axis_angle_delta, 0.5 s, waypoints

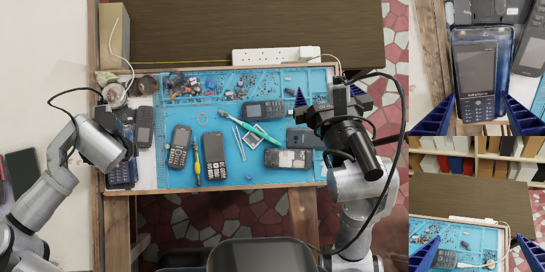R 438 -227 201, 80 11 -59, 15 -99 2, 103. L 310 265 34, 0 -1 -100, 8 -100 1, 65. Camera 225 52 1417, 9 -1 -100, -4 -100 0

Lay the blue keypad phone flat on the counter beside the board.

left position: 0.0 0.1 -0.9; rotation: 0.36 0.42 0.83 0.2; gripper: 6.4
